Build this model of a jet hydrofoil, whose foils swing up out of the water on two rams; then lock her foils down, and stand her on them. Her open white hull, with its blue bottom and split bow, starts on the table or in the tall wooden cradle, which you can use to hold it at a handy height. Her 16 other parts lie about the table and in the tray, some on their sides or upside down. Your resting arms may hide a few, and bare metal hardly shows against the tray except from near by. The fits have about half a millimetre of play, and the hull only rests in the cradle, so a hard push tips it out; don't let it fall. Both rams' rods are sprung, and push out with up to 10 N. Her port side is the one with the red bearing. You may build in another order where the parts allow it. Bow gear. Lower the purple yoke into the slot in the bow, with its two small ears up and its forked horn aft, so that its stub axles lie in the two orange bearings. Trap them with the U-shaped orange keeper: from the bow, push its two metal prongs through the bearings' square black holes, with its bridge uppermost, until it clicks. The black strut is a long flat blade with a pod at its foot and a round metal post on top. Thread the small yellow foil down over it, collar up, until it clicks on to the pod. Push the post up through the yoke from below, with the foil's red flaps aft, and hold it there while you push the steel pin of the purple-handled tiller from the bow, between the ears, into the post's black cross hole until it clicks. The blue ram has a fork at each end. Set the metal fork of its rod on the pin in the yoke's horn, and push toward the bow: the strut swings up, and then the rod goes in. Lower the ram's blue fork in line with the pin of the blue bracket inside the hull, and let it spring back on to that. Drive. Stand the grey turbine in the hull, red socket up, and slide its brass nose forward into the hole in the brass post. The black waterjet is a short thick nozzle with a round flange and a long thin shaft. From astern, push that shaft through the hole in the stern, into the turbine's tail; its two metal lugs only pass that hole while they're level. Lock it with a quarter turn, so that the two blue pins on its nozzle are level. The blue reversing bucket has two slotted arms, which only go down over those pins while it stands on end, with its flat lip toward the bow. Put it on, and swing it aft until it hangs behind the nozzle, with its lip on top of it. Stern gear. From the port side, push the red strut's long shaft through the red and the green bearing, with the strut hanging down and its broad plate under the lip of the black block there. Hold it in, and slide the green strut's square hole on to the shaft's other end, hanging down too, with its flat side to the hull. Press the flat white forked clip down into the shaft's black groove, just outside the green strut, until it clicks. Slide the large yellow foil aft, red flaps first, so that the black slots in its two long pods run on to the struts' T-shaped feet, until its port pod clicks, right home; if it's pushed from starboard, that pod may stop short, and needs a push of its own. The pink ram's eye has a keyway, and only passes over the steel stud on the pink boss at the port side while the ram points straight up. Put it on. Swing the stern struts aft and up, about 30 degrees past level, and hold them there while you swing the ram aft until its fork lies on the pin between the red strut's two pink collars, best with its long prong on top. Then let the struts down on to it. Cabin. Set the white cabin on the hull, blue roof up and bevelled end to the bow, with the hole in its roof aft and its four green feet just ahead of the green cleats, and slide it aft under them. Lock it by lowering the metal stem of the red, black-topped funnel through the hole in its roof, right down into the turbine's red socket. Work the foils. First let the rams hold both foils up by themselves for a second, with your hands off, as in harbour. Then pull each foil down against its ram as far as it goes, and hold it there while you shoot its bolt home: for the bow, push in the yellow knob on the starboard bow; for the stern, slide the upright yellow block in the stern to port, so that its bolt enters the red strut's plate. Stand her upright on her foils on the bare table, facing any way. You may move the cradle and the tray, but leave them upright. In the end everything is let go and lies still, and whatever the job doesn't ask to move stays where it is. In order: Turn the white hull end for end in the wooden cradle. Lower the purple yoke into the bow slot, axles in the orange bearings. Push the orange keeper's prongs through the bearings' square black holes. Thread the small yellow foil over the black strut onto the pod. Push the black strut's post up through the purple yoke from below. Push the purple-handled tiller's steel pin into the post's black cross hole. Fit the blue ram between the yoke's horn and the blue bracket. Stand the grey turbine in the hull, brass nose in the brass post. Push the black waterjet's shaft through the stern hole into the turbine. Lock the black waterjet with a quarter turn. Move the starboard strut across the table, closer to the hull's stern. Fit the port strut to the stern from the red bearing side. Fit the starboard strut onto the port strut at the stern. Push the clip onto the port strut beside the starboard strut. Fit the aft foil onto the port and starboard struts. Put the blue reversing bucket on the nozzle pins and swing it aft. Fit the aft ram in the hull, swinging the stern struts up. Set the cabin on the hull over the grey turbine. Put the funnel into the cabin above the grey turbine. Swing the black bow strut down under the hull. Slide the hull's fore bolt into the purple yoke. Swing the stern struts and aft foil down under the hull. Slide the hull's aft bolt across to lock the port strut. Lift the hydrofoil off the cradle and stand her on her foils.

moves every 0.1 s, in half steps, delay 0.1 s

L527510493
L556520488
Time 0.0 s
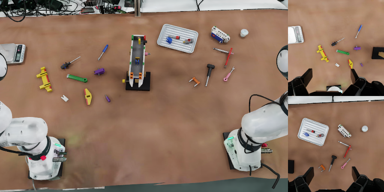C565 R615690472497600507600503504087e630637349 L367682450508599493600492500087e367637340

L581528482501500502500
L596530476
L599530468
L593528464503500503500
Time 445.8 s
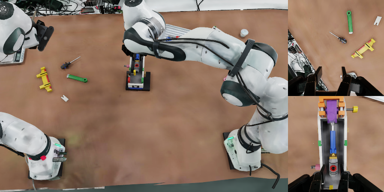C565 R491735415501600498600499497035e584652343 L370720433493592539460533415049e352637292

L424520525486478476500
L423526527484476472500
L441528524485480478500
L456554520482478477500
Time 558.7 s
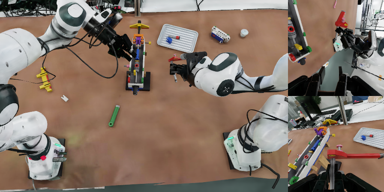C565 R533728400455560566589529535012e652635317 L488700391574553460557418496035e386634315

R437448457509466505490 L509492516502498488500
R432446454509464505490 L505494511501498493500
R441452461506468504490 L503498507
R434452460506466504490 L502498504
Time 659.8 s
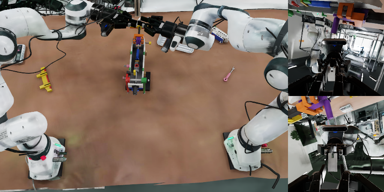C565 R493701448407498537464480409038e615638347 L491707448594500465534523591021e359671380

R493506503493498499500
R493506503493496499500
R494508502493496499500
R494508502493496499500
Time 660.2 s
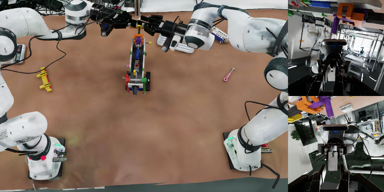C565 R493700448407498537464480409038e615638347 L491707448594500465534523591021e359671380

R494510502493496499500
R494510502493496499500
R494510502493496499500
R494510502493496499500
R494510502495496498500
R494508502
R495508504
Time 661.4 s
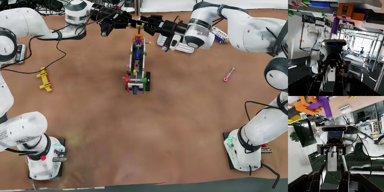C565 R493700448407500536465478409038e615638347 L491707448594500465534523591021e359671380

R497506503
R499504503
hold
hold
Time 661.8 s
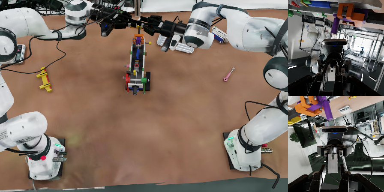C565 R493701448407500536465478409038e615638348 L491707448594500465534523591021e359670380

hold
R500500500500500500462
R500500500500500500462
R500500500500500500463
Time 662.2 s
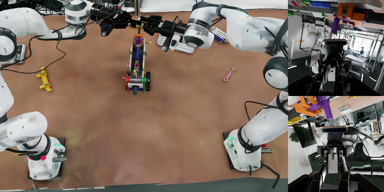C565 R492701448407500536465478409029e615638348 L491707448594500465534523591021e359670380

R500500500500500500478
R500500500500500500478
R500500500500500500478
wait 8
L502500499500500500514
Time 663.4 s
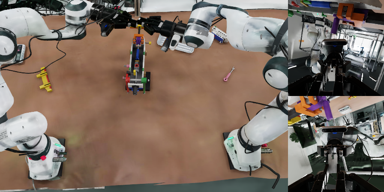C565 R492701448407500536465478409021e615638348 L491707448594500465534523591021e359670380

L502500499500500500512
L502500499500500500512
L502500499500500500507
hold
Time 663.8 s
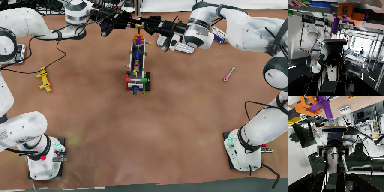C565 R492701448407500536465478409021e615638348 L491707448594500465534523591033e359670380

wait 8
L472500511
L444500523
L418498531502500499500
L421496528
L413492520514506497500
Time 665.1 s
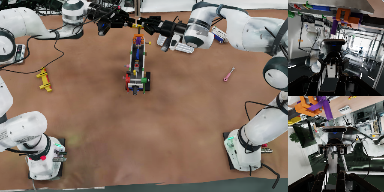C565 R492701448407500536465478409021e615638348 L485707451594499466533523592033e357670380

L412488512524510496500
L412488508531514496500
L406486504541516494500
L401484501546518492500
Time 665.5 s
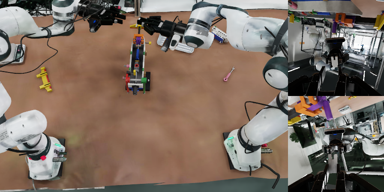C565 R492701448407500536465478409021e615638348 L473705453593500464535514593033e352670379

L399484500553518491500
L396482499555518491500
R506506472501496497490 L404484498551518492500
R511514442501490493490 L412486497546516492500
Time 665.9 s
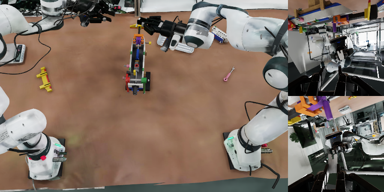C565 R492701448406500535465478409021e615638347 L459702454591504459541490590033e348670377

R518522417503486490490 L423488497543516493500
R527522396502484488490 L427490495540516492500
R535514384502484488490 L427490495538516493500
R538506381503484490490 L425490496538514493500
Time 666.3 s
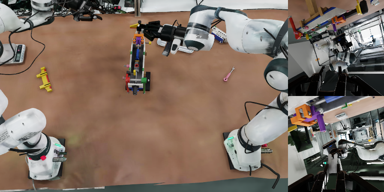C565 R492707440405506529470480407021e615638345 L449699454589509455545470584033e345669376

R541504378504484490490 L422490499538514493500
R541506378504482490490 L419492498538514493500
R541508378504482490490 L419492498539514495500
R539510378503482490490 L420492500539514495500
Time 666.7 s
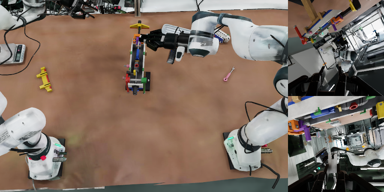C565 R495710426403512521477484404021e619635338 L440696454587513453547453575033e343669375

R539512378503484492490 L420492500539514495500
R540512380503484492490 L420492500538514493500
R540512380504482490490 L427500491538516493500
R542512379504482490490 L433508484538516493500
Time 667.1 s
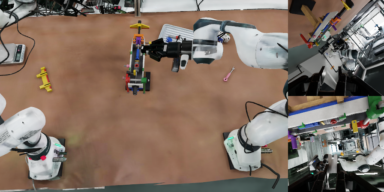C565 R497713412402518514484486402021e623634331 L430694454586518452548439562033e340669374

R540510382504482490490 L439514477538514493500
R539518385504484490490 L449528460541514494500
R540526386504484490490 L458542439545516495500
R536524408503488492490 L468546437538514498500
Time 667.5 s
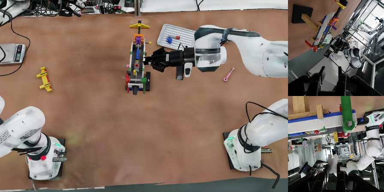C565 R500717397403523505492488401021e627633324 L424694451584522451547425547033e338668371

R529534434502492495490 L472556427540512499500
R524542458 L475564422545512499500
R519544473 L473570414552514496500
R514544481 L471572408555514497500e477436406
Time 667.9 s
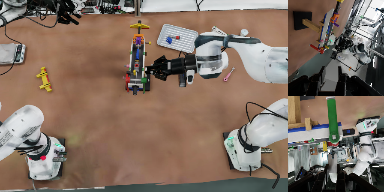C565 R502722389404527501496488401021e628633322 L422699442583527451544415528033e334662364

R507532486506500504490 L469574407557514496500
R503520490504500505490 L468574405557514496500
R501510493505500507490 L476574408557514496500
R501502493505500507490 L483574412557514496500
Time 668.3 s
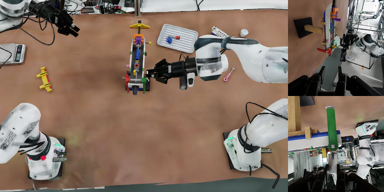C565 R503727388404529500496488401021e628633323 L420707430582534454539408502033e331654351

R502498495505500507490 L505570422558514498500
R502498495505502507490 L521566431557514496500
R502498495505502507490 L540562438559516496500
R502498495505502507490 L551558445558516494500
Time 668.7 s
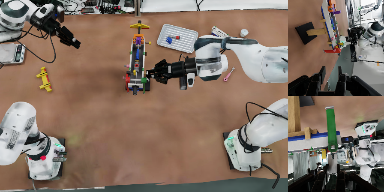C565 R503727388404528500497488401021e627633323 L422717418581542459534410474033e331647340

R504498494505500507490 L557552449557516492500
R504498494505500507490 L560548452556516490500
R504502494 L559544454557516487500
R505502496 L562538455556516484500
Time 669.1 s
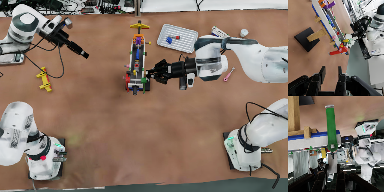C565 R503727388404527500497488401021e627633323 L431727410579550466529419449033e332645334

R505502496 L562530457557516481500
R505502496 L566522456556516479500e455522486
R505502496 L568514455557516477500e449528493
R506502498 L568510455557518477500
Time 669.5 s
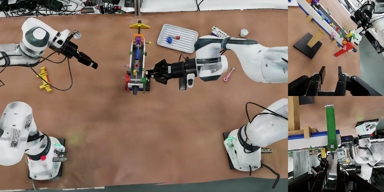C565 R503727387404527500497489401021e627633323 L441738403579555474521435427033e331645332

R506502500 L571510456557518477500
R505498502 L575508456557518477500
R503496503 L581508456557518475500
R502496504 L583506455557520475500
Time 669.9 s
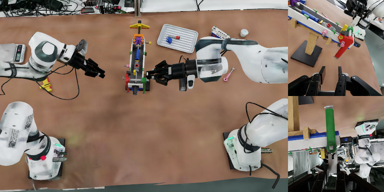C565 R503728387403526500497490401021e627633323 L449746396580557482512456411033e327648335

R502496504 L580504459552518474500
R502496504 L575500467546516475500
R502496504 L569492474538514476500
R502496504 L554480484526510479500
